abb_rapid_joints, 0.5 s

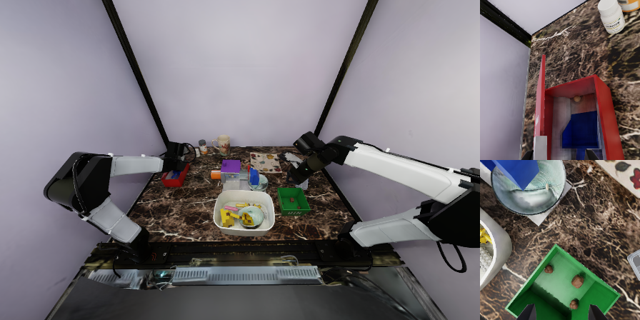R joints 39 74 69 -61 1 0, 232 -220 186, 32 24 -92, 61 -79 1, 40. L joints -16 91 52 -2 -34 17, 423 373 131, 75 36 -55, -2 -82 -57, 37. Camera -170 14 643, 76 -1 -65, -1 -100 0
T_ROB_R: MoveAbsJ [38.6,73.6,68.7,-60.9,0.7,0.1], vmax, fine, tool0;
T_ROB_R: g_MoveTo 40.0;
T_ROB_L: MoveAbsJ [-16.1,91.0,52.1,-2.1,-34.1,17.2], vmax, fine, tool0;
T_ROB_L: g_MoveTo 37.0;

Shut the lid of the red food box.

T_ROB_R: g_MoveTo 39.6;
T_ROB_L: MoveAbsJ [-24.0,106.2,47.0,19.3,-53.4,27.0], vmax, fine, tool0;
T_ROB_L: g_MoveTo 35.9;
